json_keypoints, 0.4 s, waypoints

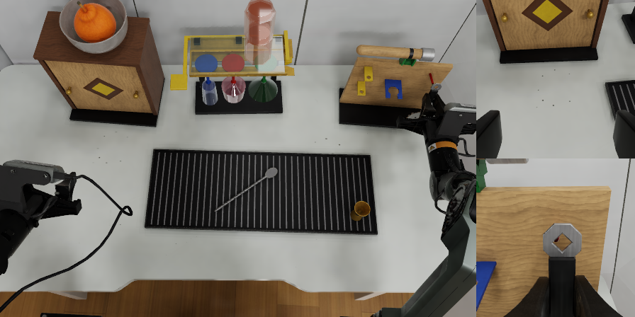R 502 -470 151, 98 -9 -20, -9 -100 -1, 15. L 275 303 258, 81 -11 -57, -14 -99 -1, 69. Camera -2 -38 1001, 39 0 -92, 0 -100 0
{"right": {"points": [384.6, -460.0, 175.3, 503.3, -453.2, 151.5, 500.2, -487.6, 151.2]}, "left": {"points": [177.7, 315.6, 327.1, 269.3, 258.8, 258.0, 281.3, 346.8, 258.8]}}

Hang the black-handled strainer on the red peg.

{"right": {"points": [391.0, -458.2, 173.4, 508.7, -458.5, 147.6, 506.8, -478.4, 147.2]}, "left": {"points": [177.8, 316.2, 327.0, 268.9, 258.7, 257.7, 281.5, 347.5, 258.7]}}
